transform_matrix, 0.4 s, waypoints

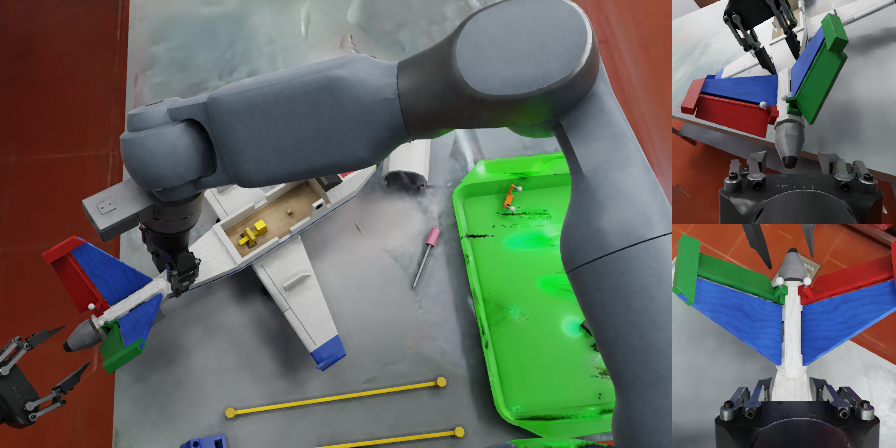R 460 149 75, -7 26 -96, 97 24 0, 40. L 421 298 73, 48 -63 -62, -86 -20 -47, 58. Camera 113 41 900, 38 -16 -91, -38 -92 0
right matrix: -0.230 0.971 -0.066 0.460 0.937 0.240 0.256 0.149 0.264 -0.003 -0.965 0.075; gripper: 0.040
left matrix: -0.174 -0.860 0.479 0.421 -0.755 -0.196 -0.626 0.298 0.632 -0.471 -0.616 0.073; gripper: 0.058

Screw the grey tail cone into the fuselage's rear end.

right matrix: -0.231 0.971 -0.065 0.460 0.937 0.240 0.255 0.149 0.263 -0.002 -0.965 0.075; gripper: 0.027
left matrix: 0.183 -0.975 0.127 0.428 -0.744 -0.222 -0.630 0.295 0.643 0.020 -0.766 0.080
